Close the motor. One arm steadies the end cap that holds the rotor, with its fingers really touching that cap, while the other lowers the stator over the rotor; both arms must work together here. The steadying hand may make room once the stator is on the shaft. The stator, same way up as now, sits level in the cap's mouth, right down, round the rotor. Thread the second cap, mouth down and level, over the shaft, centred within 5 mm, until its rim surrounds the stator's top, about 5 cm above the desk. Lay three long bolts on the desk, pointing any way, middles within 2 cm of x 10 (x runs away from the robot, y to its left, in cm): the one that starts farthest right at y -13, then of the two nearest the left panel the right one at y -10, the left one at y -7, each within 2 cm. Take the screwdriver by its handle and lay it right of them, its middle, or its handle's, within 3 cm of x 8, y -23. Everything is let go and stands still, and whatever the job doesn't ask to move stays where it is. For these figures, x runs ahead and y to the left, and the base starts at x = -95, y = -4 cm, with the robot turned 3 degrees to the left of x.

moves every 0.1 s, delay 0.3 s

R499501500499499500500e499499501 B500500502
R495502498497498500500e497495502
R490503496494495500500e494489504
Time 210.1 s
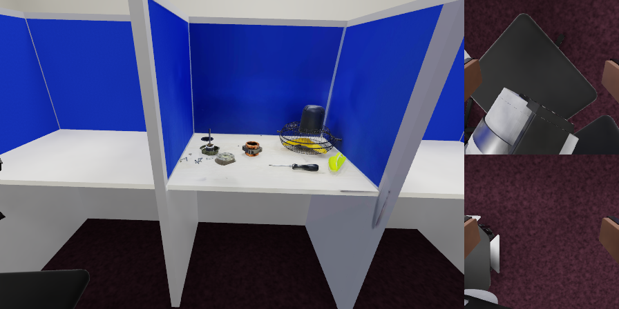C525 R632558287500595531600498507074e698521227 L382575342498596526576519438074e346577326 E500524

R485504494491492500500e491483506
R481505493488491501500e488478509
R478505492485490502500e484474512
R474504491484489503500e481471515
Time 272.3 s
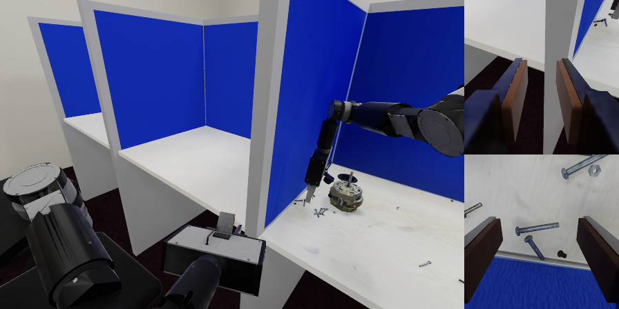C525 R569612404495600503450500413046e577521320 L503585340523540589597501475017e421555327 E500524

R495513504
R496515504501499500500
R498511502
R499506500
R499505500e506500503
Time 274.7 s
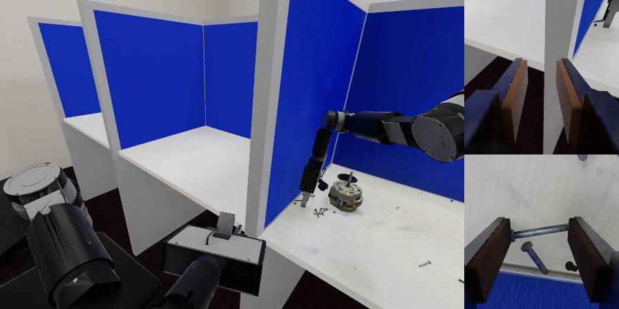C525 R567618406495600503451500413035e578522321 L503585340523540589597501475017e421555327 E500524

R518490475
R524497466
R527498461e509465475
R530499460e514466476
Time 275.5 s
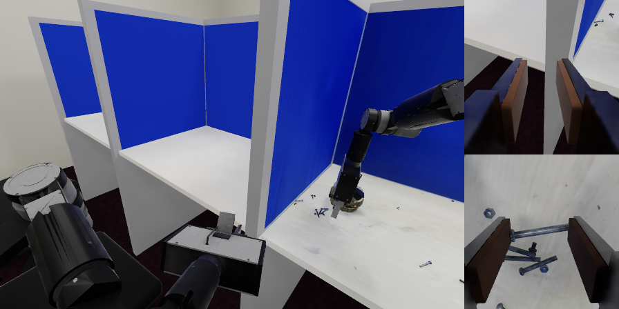C525 R587613382495600503451500413035e583499305 L503585340523540589597501475017e421555327 E500524

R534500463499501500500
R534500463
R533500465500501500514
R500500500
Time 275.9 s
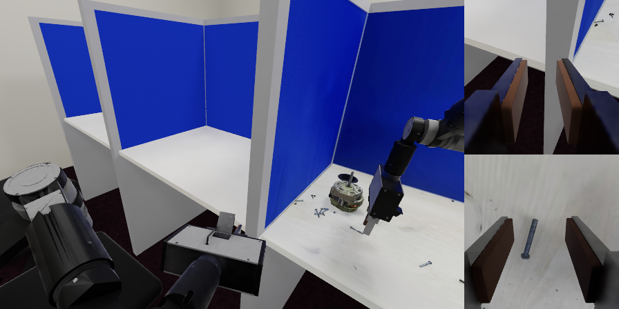C525 R605614363495600502451500413032e590490296 L503585340523540589597501475017e422555327 E500524

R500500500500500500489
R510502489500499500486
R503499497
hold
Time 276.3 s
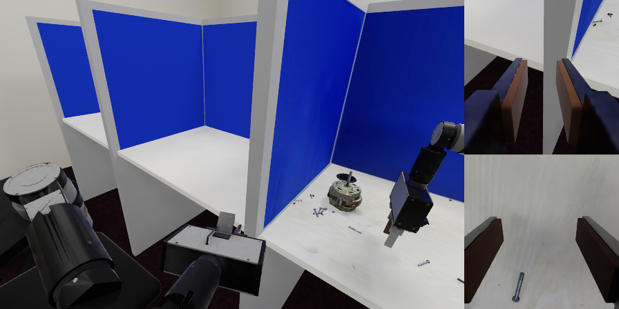C525 R609614359496600502451500413036e594487293 L502585340522540589597501475017e421555327 E500524

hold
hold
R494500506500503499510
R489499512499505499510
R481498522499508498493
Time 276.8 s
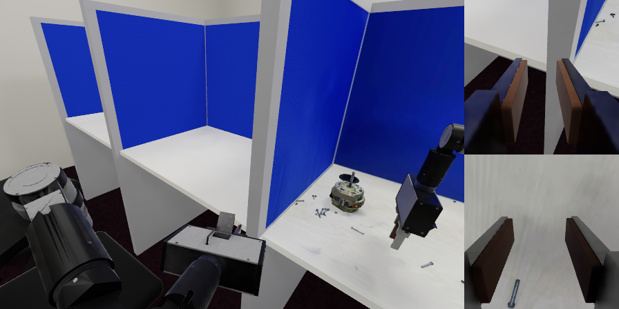C525 R610614358495600503449500414035e593487293 L503585340523540589597501475017e422555327 E500524

R474498531499512498490
R472499532498512498487
R473498531499511497489
R480499522499507498493
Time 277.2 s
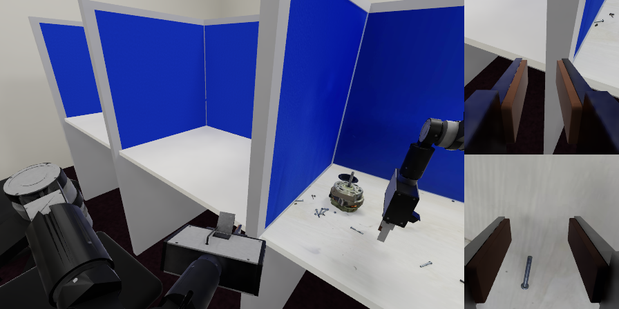C525 R602612367497600502439500421033e586491297 L503585340523540589597501475017e421555327 E500524

R488500514499504499500
R495501507
Re505499500
Re506497500
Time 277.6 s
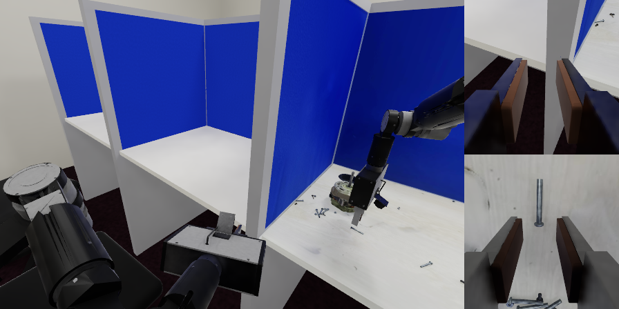C525 R593612376500600500430500429020e579498302 L503585340523540589597501475017e421555327 E500524

hold
hold
hold
hold
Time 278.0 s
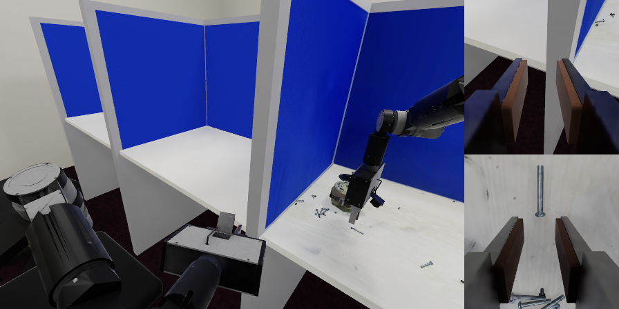C525 R593612377501600500429500429019e579499303 L503585340523540589597501475017e421555327 E500524

hold
R501508499500501500500
R503516497501502501500
R502515497
R500511498
R500508499
R500506500e510500504
